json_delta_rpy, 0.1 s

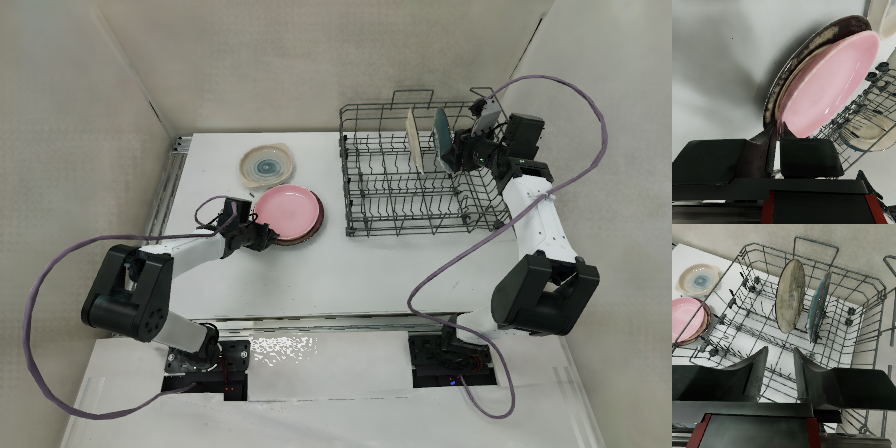R 437 -326 266, 84 34 -43, 38 -93 0, 40. L 325 164 41, 52 -22 -83, 76 -32 56, 6. Camera -116 0 857, 51 -3 -86, -3 -100 1

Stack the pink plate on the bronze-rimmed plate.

{"right": {"grip": 0.50}, "left": {"position": {"x": -1.7, "y": 0.2, "z": -1.9}, "rotation": {"roll": 0.3, "pitch": 0.5, "yaw": 0.0}, "grip": 0.00}}
